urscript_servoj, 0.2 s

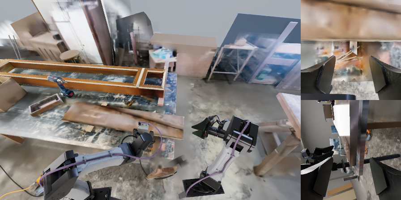R joints -38 117 59 -34 -76 -8, 321 -352 69, 58 77 -25, -8 -25 -96, 75. L joints -61 94 53 0 -37 -30, 274 -7 114, 82 -24 -53, -26 -96 4, 70. Camera -70 -33 852, 67 -3 -74, -8 -100 -3
servoj([-0.6612, 2.0480, 1.0228, -0.5965, -1.3209, -0.1392]) # right
rq_move(34) # right
servoj([-1.0691, 1.6362, 0.9299, -0.0065, -0.6401, -0.5223]) # left
rq_move(51) # left

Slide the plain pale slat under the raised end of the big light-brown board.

servoj([-0.6671, 2.0301, 1.0132, -0.6653, -1.3611, -0.1814]) # right
rq_move(35) # right
rq_move(52) # left
